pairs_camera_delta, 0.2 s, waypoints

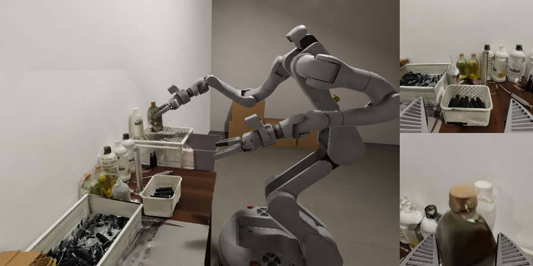R -276 -112 1496, -85 53 -2, -22 -33 92, 86. L 73 72 1029, -93 31 22, 12 -32 94, 119. Camera 708, 0 -94 -34

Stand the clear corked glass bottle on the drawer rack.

R: position x=-3 y=-21 z=+91 rotation rx=+0.6 ry=+6.4 rz=+2.0 grip=-20
